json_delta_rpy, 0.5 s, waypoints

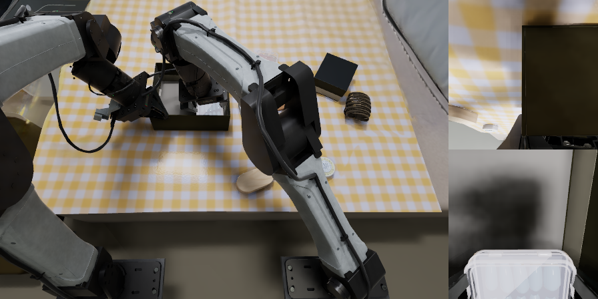R 404 32 40, 7 -19 -98, 5 -98 19, 69. L 347 138 84, -4 -53 -84, 100 2 -6, 2. Camera 48 0 551, 41 -1 -91, -2 -100 0

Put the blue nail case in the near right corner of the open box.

{"right": {"position": {"x": -3.4, "y": 1.0, "z": -1.4}, "rotation": {"roll": 0.4, "pitch": 0.1, "yaw": -0.2}, "grip": 0.60}, "left": {"position": {"x": 0.0, "y": 0.1, "z": -0.1}, "grip": 0.00}}
